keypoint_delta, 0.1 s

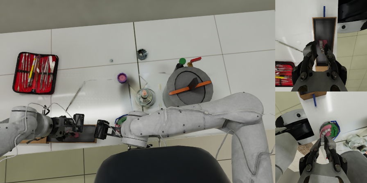R -51 914 70, -22 98 4, 17 0 98, 11. L -272 924 81, 38 93 0, 0 0 -100, 22. Camera 993, 0 97 26, 100 0 0

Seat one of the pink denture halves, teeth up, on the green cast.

R496503503515502509511502488 L500500500500500496500500504
